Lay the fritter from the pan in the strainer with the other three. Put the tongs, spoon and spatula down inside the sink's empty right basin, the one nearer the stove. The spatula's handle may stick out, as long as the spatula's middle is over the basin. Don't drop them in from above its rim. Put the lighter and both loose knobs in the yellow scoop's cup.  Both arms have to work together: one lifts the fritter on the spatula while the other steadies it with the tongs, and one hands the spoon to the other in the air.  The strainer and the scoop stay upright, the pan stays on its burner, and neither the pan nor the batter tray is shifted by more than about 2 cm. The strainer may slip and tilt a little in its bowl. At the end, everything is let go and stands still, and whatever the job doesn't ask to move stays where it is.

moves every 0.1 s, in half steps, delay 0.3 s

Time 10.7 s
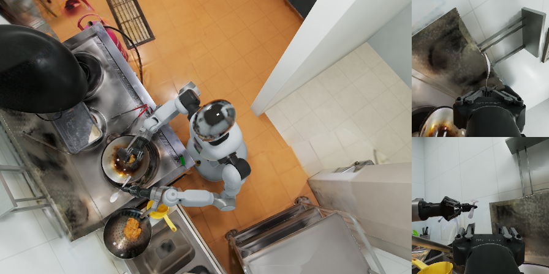C578 R380826277460484410408507539050e478837401 L378810231401501514507419558003e537840216

R510552626531512496500 L530536385451500485498
R511554624532512492500 L533542384454500484498e541418427
R512556622533512488500 L538548382457502484498e543414432
R515560621535512485500 L542558384464500483498
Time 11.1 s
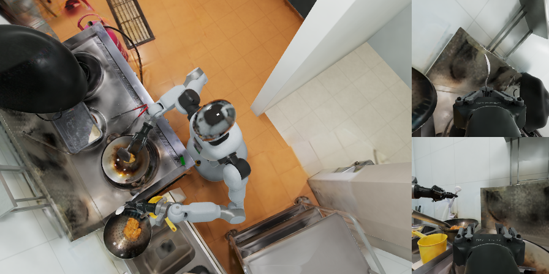C578 R383837302453503412412499547050e490822417 L385815211402515514503442582003e547828202

R515560621534512482500 L542564387471498482498
R513558616535512478500 L544572392475498482498
R512556613533514477500 L546572393478496482498e527448476
R509540584525510484500e523458508 L547576396483496482498e523454478
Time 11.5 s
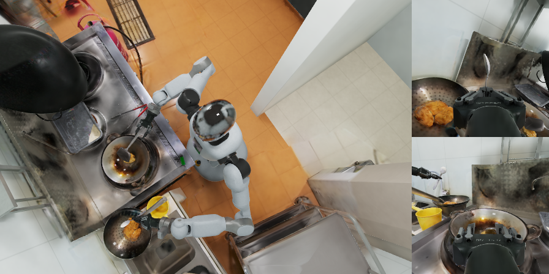C578 R386849325449529419415497553050e501806425 L393825190405529509499466594003e555814191

R506528560517506489500 L548576397486496484498
R501512532509504496500 L550584398492494482498
R497502514 L551584400494492481498
R497498505 L552584403496492482498
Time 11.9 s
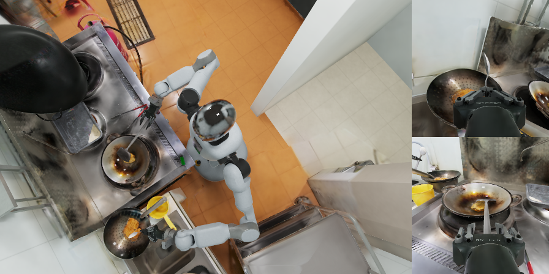C578 R389858342449550430418499558050e506796428 L402840171409541504495479598003e559806187

R495498504 L555588405498492483498
R495498504 L557592406499492481498
R495498504 L556592408497492480498
R498498504 L553592413497494480498
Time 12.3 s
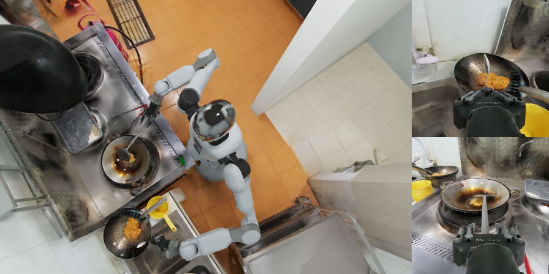C578 R389859343449551430419499558050e506795428 L411857153414552499489483598003e559804186

L555596418496496478498
L558600422494498474498
L558604429492500473498
L557610444490504468498
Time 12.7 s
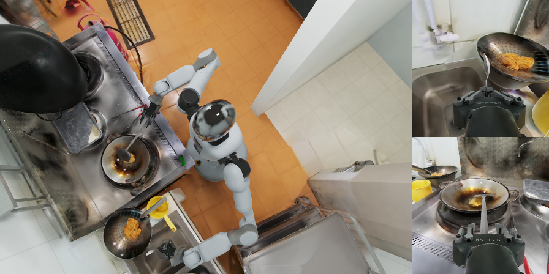C578 R388859344449551431419498559050e506795428 L422875137423563496484487598003e554804185

L558614456486508463498
L549606481484516462498
L544600499483520459498
L532596504483518464498
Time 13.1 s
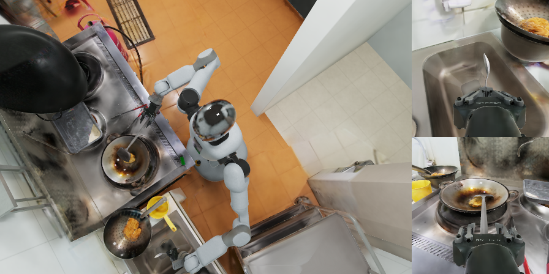C578 R388859344449551431419498559050e506795428 L432897127439579493487499599003e544806185

L525596504485516469498
L516590500491510479498
L506580494496504491498
L503564486
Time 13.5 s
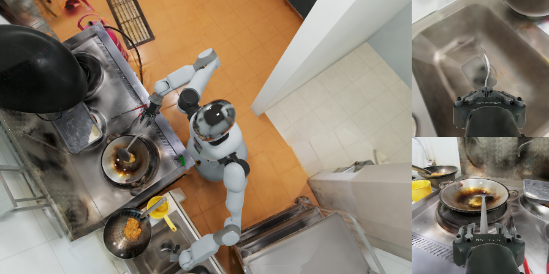C578 R388859344449551431419498559050e506795428 L438918128460591490503512599003e532809186

L508556484
L508528484499496497528
L513508489499496497528
L510498490498498499522
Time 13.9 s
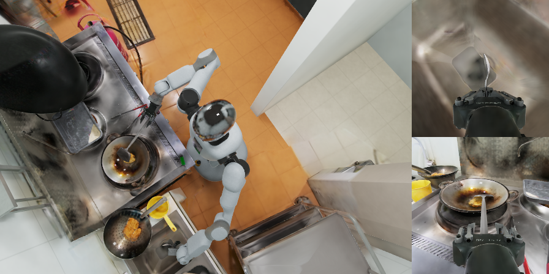C578 R388859344449551431419498559050e506795428 L436931129462592490506513599003e520813190

L505500496498500499507
hold
L503502499
hold
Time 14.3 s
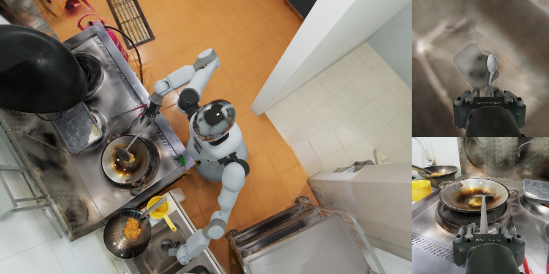C578 R388859344449551431419498559050e506795428 L437932127463592489504514599030e517814191

hold
hold
hold
hold
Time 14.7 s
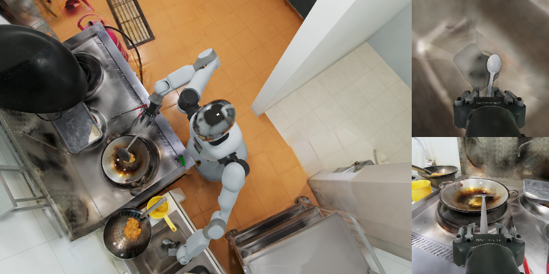C578 R388859344449551431419498559050e505796428 L438932127463592489504514599030e519813190

R490508488 L504476500
R484516475 L508454502
R478522465501500498500 L501414507501506503500
R476526464 L488388523503512506500
R478522465500500500460 L460378540503528511520
R481522467500500500460 L439380554504542514520
R490514481498500499461 L433386566498542512515
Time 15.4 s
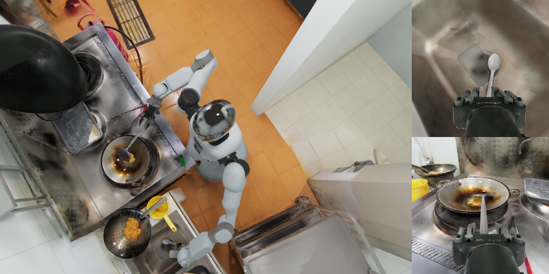C578 R384863339448552432420498559050e501800428 L441919128464593490507513599030e529808186

R496506491498500499479 L442392562492536511505
R498502499501500498484 L441394573487534511500
R500502500501500498484 L436394577486534513500
R500478500500500500484 L439394576484532512500
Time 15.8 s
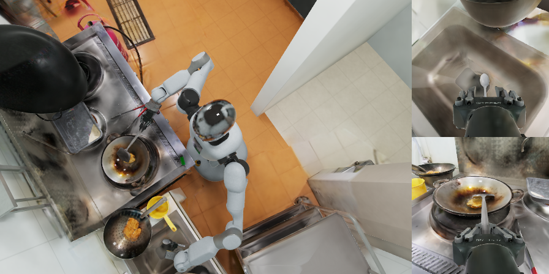C578 R382865335448551432420498560018e497803428 L431896139456590500531516594050e538798181

R500454500 L442394575484530512500
R497426485494502499490 L445396577483530511500e511486497
R495412470486504497490 L445396577482530513500e506490497
R489440440472512492490 L442398583481530515500
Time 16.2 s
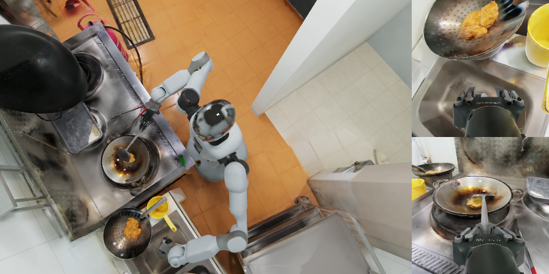C578 R382862335448552432420499560018e497804428 L419876153449586500549529582050e542793179

R483476416459518487490 L444402583479530514500
R487498389455516483490 L442410591478532516500
R481504379457516484490 L442418596475534516500
R480494367462512486490 L441430607473536517500
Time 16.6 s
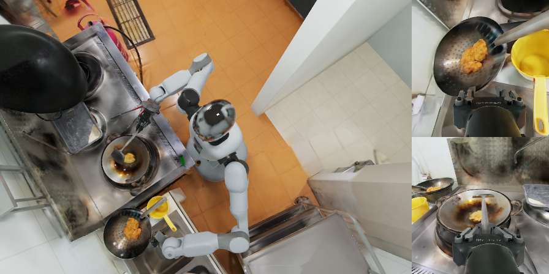C578 R380852326445543428426515566018e497810423 L409856168441581499561545566050e542790178

R482484359468508487490 L439434610471536521500
R483474357475504491490 L443450615471536521500
R482468359479502493490 L447462612469536520500e469522506
R484464360482500495490 L450474614469536520500e468530510
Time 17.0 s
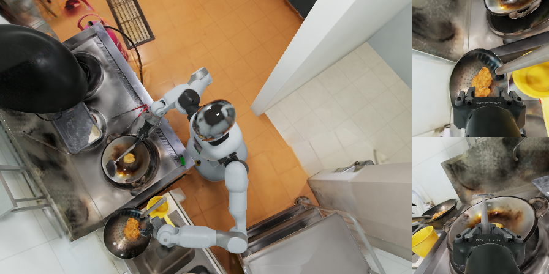C578 R377853301442531425436540566018e493828409 L398842187432573498566563539050e539789178

R484462360484500496490e426558417 L452484615471536521500
R484464364485498494490e421546424 L454494611471534521500
R485466367485496494490 L457502611471534521500
R488472399488498496490 L459506610469534520500
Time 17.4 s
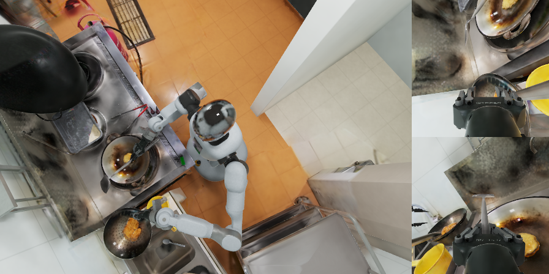C578 R373849275441525423440551562018e483843392 L387836208421561501561579506050e532792179

R493478424492500498490e450512462 L459508607468532521500e457532518
R495488463e454498501 L460506605471532521500e455534521
R501492485 L463508598473530517500
R501496498 L470506568479522514500
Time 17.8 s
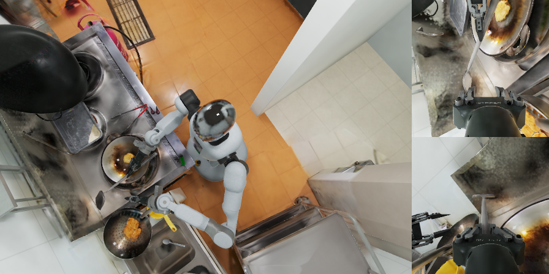C578 R370844254442522421442558558018e472849380 L378837230413548507545585473050e524797181

R499494497 L478506550485516510500
R498494499e481494515 L488502518493506505500
R498492499e481494515 L494500506
R501496498 L497498496
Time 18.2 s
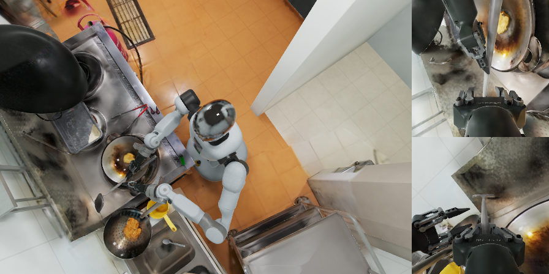C578 R370844253443521421442557558018e468849380 L372838246410540516529583453050e517801184

R501496498 L497498496
R501496498 L497498496
L497498496
hold
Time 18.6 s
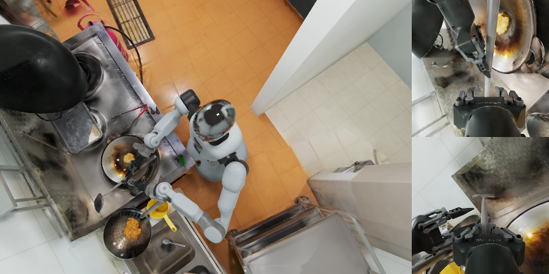C578 R370844253443521421441557558018e466848381 L372839247410540516529583453050e515801185

hold
hold
hold
hold
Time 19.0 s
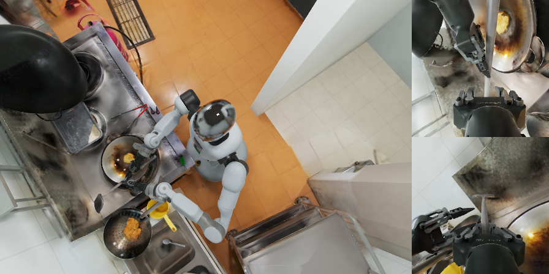C578 R370843252443521421441557557018e466848381 L372838246410540516529583453050e515801185

L487508502497502501500
L474516506495504504500
L465522506496504503500
L461526504
Re490496510 L462522503498500499460
Re490494510 L468516501499500502460
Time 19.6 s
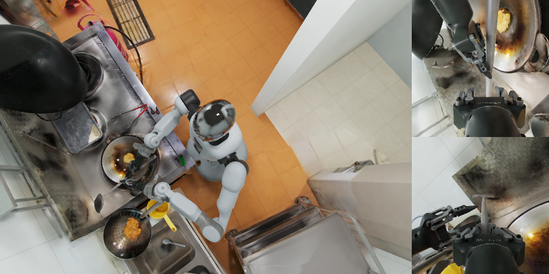C578 R370843252443521421441557557018e465848381 L367840247409539517526583450050e512802186

L483510498499500502461
R503502499 L494504499500500500479
R504504497 L498500504500500500487
R504504497 L498498504500500500487
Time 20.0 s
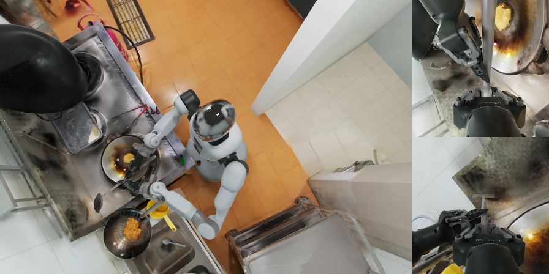C578 R370843253442520421441557558018e464848382 L361844248409539517526583450014e507803188

R504502497 L501498503499500502487
R504502497 L501498503
R504502500500498500534 L499498502
R504500500500498500534
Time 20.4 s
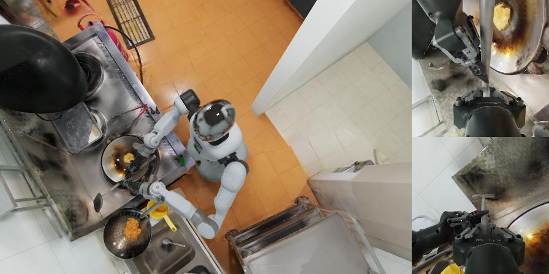C578 R370843253442521421442557558018e464848382 L361844248410539516527582450014e507804189

R515496519500500500528
R521496541500502500511
R509484577505500507500
R492474604509498514500
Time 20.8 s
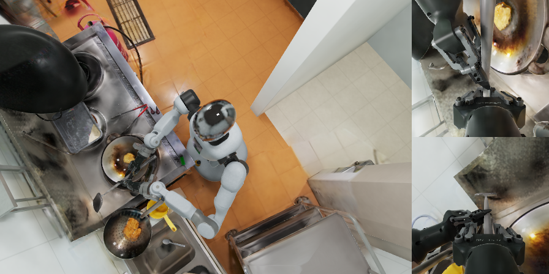C578 R372842253444520420441558556048e465846386 L361844248409539517526582450014e507804189

R457466618513498523540 L518484500508508498490
R436466615514498528540 L534468500517516493490
R423466618515498531540 L558438493529524493490
R425472619516498529523 L574414497536532492490
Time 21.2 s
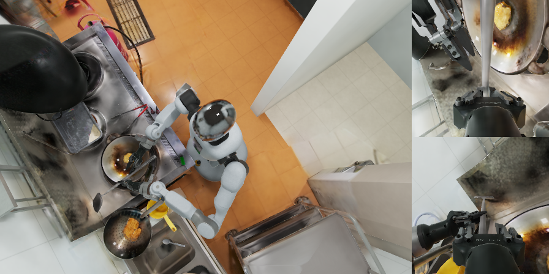C578 R373837269445518419434550556060e467839399 L363844249410539520526583451014e510802187

R435490626519500524512e506438565 L586406492540534489490
R445502632522502518500e522440557 L585402493542534489490e570472479
R464520635523504512500 L576410493547528489490e556486489
R475530636525506509500 L566422490550520488490
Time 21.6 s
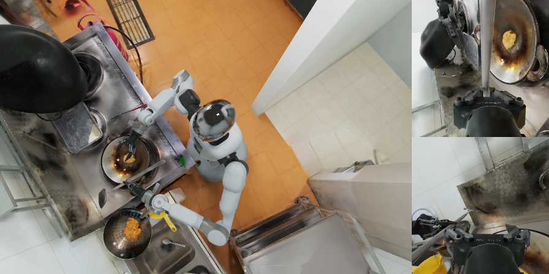C578 R361830291445515418424531557101e466826415 L378830249421538549525592468014e522797182

R490546633523508503500 L555440491551510484490
R498552631522510501500 L541446495555502482490
R511562628522512496500 L529458502553494481490
R515564624522514493500 L521466502552490480490
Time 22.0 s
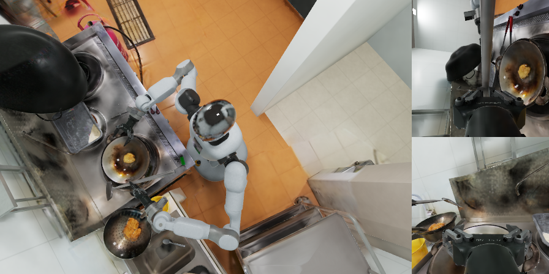C578 R357835315443524422423517562102e474815424 L393812248434522572530595499014e533793179

R523568619523514492500 L516468508552486478490
R526570616523514492500 L509472509550482479490e534522509
R530572614522514489500 L504476514548480478490e533526511
R530572614520514488500 L502478517548478478490
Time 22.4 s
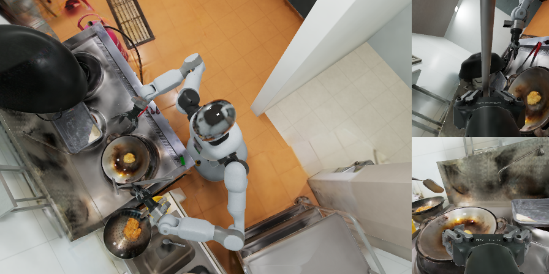C578 R361847338439537430428510569102e487806428 L397804248430503571543582539014e539794179

R530572614522512489500e549476497 L498480517548476478490
R531572616521512491500e546478495 L497484519546476477490
R529568611519514490500 L494484520544476478490
R528566608521514491500 L492484519544474478490
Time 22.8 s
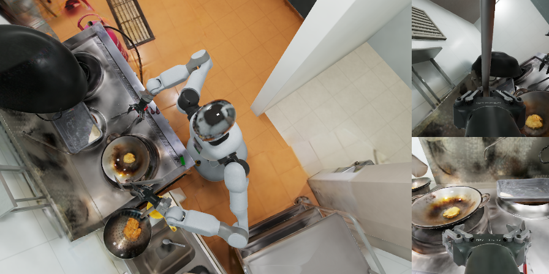C578 R369862358437551441434505575102e497799429 L395800248417493556544554572014e544798181

R521548584517510493500 L490488522544474476490
R513534564512508495500 L489492526544474476490e476554524
R503516538505504498500 L484496526543472475490e460566533
R498504521 L481500524541470474490
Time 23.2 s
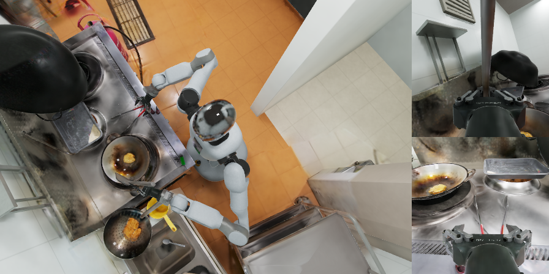C578 R375874376437562453440500580102e503796429 L392799249406495534533520592014e543804184

R495498513 L473510522535468473490
R494498511 L466520521532466470490
R494498511 L454546523522466467490
R494498511 L440566520513466464490
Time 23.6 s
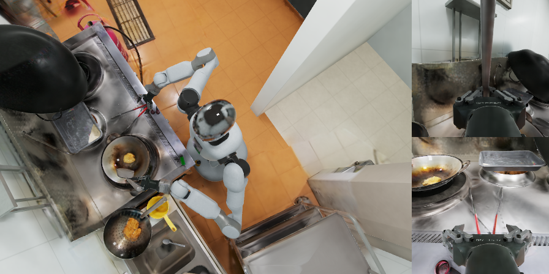C578 R376876380438564455441500581102e504795429 L386802251401509510509488599014e531816192

R496498507 L430588517504466459490
R497500505 L427596513497468460490
L441578509496478469490e396474546
L458560502498484478490e426458515
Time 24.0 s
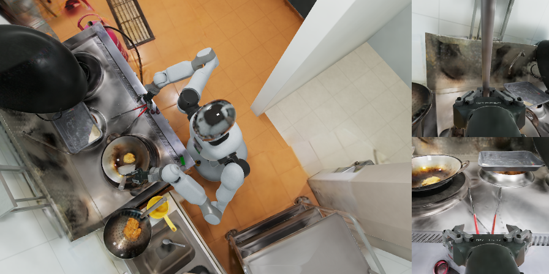C578 R376876381437564455441499581102e504794429 L375815254407536487479479595014e507826206

L477524492496490491490
L492510502
L497500501
hold
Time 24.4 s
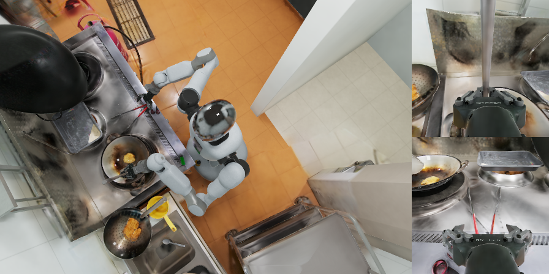C578 R376876381437564455441499581102e504794429 L366827256417550475464486592014e490824215

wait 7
R489510492 L504504500503500499490
R479522484 L511510501
R473530474500502500500 L513512500503502499490e504478471
R471534473 L515514501504502497490e504472463
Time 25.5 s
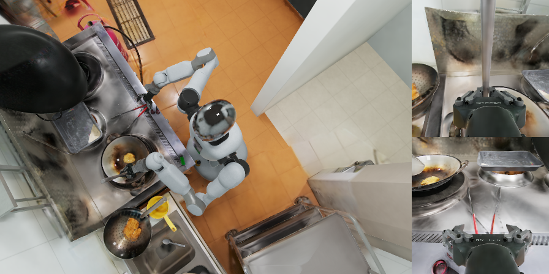C578 R375876381437564456442498581102e503796429 L366827256417550476464486592014e489822215

R472532472499502497460 L513508498
R474528477499502497460 L512508502
R486516484498500499460 L509508500
R498506492498500499460 L505504498e502490488
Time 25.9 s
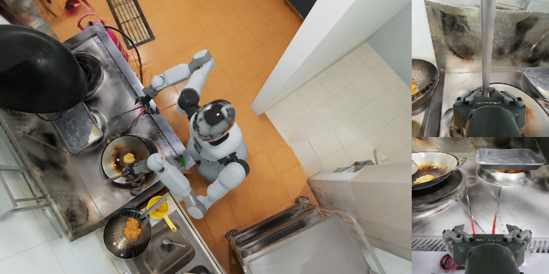C578 R369883377436564457443498582093e498800429 L368830256417552478465484592014e490820211

R503504499500500500460 Le499488488
R504504497500500500460
R504504497499500497465
R504504497499500497476
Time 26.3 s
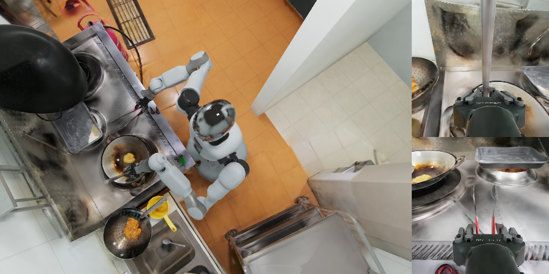C578 R367884375436564457443498582036e495803429 L369831257417552478465484592014e490820210

R504504497500500500476
R503504499500498500476
R503504499
R503504499
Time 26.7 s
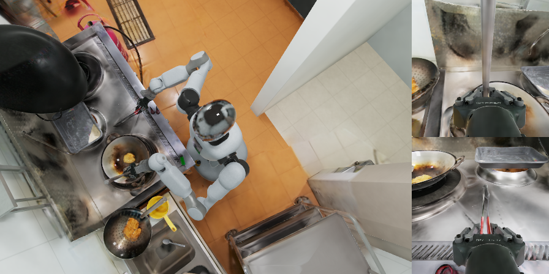C578 R367884375436564457443498582026e495803429 L370831257417552478465484592014e490819210

R504480502501502498490
R505456503501504498490
R495422488492500511490
R483402473482494525490 Le496484486
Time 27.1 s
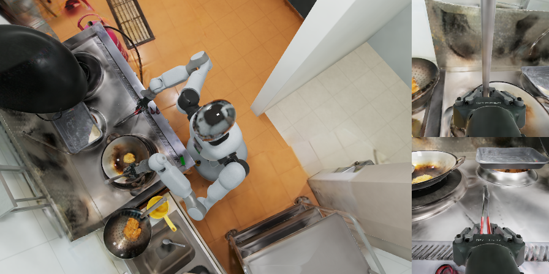C578 R367884375437565457443499582025e496802428 L370831256417552477465484592014e490819210

R481418463478486533490 Le495480484
R479436459473482538490
R477452458471480537490
R476454460473482538490
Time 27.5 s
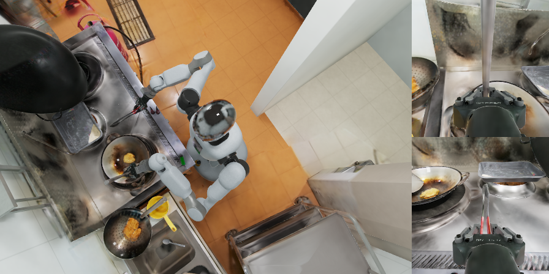C578 R366868370431551448439499579025e499803427 L370831256417552477465484592014e490818209

R474454459477480540490e469566470
R473454456478478541490e456568467 Le495478484
R472454460490476540490 Le493476483
R474458459501472541490
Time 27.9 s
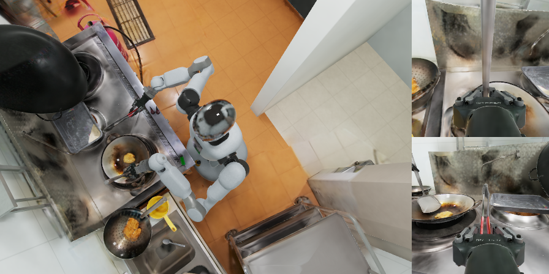C578 R363859360432520430428495569025e496811423 L370831256418552477465484592014e490816208

R476460464515472540490
R476466469526476536490
R482468474535480532490e462506500
R484468478539482530490e470504500 Le494478486
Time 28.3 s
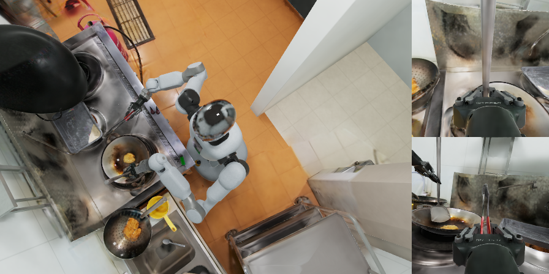C578 R359852352444503417419474553025e486819420 L370831256417552477465484592014e489814206

R486464484537484529490 Le495476484
R489470483540484526490
R491474486543486525490
R494478486546488525490e485478515
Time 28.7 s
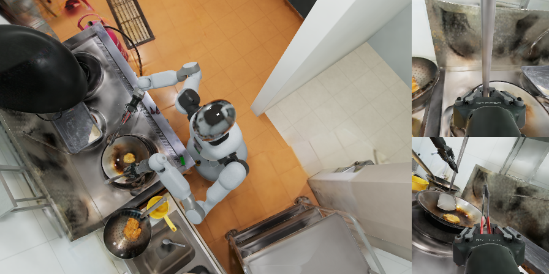C578 R357849347454517413421447531025e478819422 L370831256417552477465484592014e488812206

R496478486545488522490e486480513
R497476485545488522490 Le496478486
R496478486545488522490 Le494474486
R500478484545488522490
